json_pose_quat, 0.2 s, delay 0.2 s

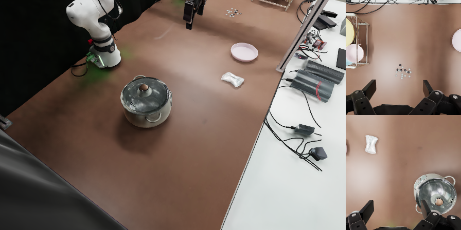R 580 -527 464, -6 7 -100, 4 -100 -7, 88. L 585 487 500, 9 -2 -100, 1 -100 2, 88. Camera 857 -1143 855, -28 47 -84, 85 52 0
{"right": {"position": [0.580, -0.527, 0.464], "rotation": [0.037, -0.999, -0.023, 0.028], "gripper": 0.088}, "left": {"position": [0.585, 0.487, 0.500], "rotation": [0.009, 0.999, 0.004, 0.044], "gripper": 0.088}}

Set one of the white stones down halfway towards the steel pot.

{"left": {"position": [0.572, 0.488, 0.467], "rotation": [0.007, 0.999, 0.004, 0.040], "gripper": 0.045}}
